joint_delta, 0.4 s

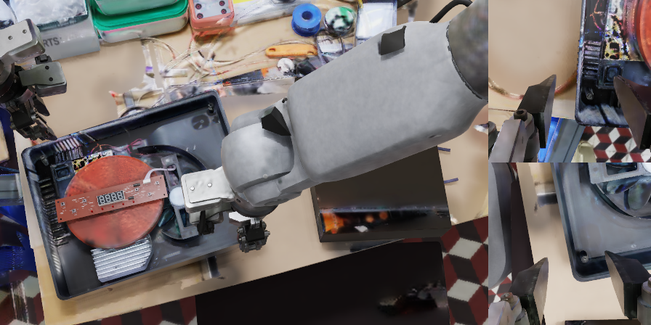R joints 55 81 -112 109 90 -33 -7, 352 -3 117, 2 9 -100, 100 8 3, 47. L joints -39 -54 101 -68 -49 21 51, 575 274 116, 4 -14 -99, -98 -21 -1, 45. Camera 106 33 1028, 36 -6 -93, -17 -99 0

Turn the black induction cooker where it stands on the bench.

R498527491481483518465499 L512476504536510473521499
